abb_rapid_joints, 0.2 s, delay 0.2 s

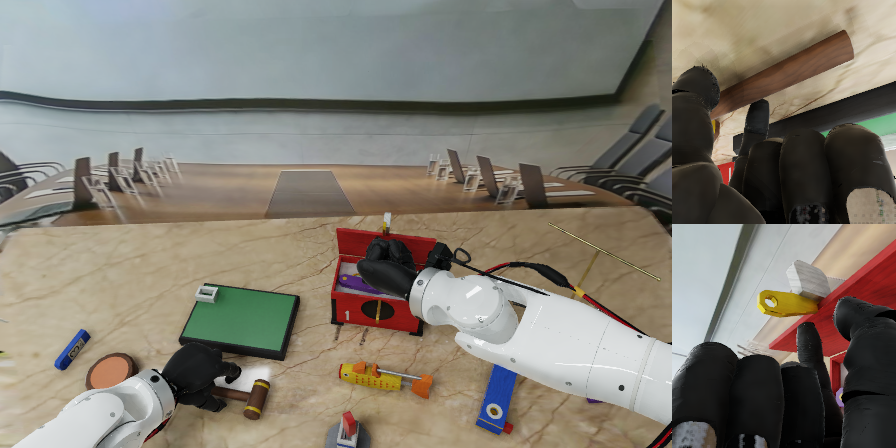R joints -42 -49 13 -88 -144 -3 0, 585 -85 196, 88 -22 -43, -24 -97 1, 22, tips 9 -130 187, 11 -162 187, -3 -130 114, 11 -124 105, 25 -126 96. L joints 82 -38 -48 -87 55 -11 7, 411 218 11, -9 -37 -93, 97 -25 0, 33, tips -19 135 203, -16 167 190, -25 138 99, -4 131 97, 12 130 94. Camera 33 23 810, 70 -2 -71, -5 -100 -2
T_ROB_R: MoveAbsJ [-41.6,-48.7,12.5,-88.3,-144.1,-3.4,-0.5], vmax, fine, tool0;
T_ROB_R: g_MoveTo 21.9;
T_ROB_R: Set_thumb [9.0,-129.6,187.1];
T_ROB_R: Set_index [11.0,-161.7,187.2];
T_ROB_R: Set_middle [-3.4,-130.1,113.9];
T_ROB_R: Set_ring [11.1,-123.6,105.1];
T_ROB_R: Set_little [24.9,-126.4,96.3];
T_ROB_L: MoveAbsJ [82.5,-38.1,-47.9,-86.5,55.5,-10.8,7.0], vmax, fine, tool0;
T_ROB_L: g_MoveTo 32.7;
T_ROB_L: Set_thumb [-19.0,134.5,202.5];
T_ROB_L: Set_index [-16.2,167.3,189.7];
T_ROB_L: Set_middle [-24.7,138.2,98.8];
T_ROB_L: Set_ring [-3.8,130.6,97.4];
T_ROB_L: Set_little [11.7,129.6,93.7];

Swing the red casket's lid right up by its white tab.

T_ROB_R: MoveAbsJ [-40.8,-52.7,12.4,-79.6,-144.6,0.6,-3.4], vmax, fine, tool0;
T_ROB_R: g_MoveTo 24.1;
T_ROB_R: Set_thumb [9.4,-130.0,186.9];
T_ROB_L: g_MoveTo 36.4;
T_ROB_L: Set_thumb [-18.7,134.7,202.4];
T_ROB_L: Set_index [-16.1,167.0,189.6];
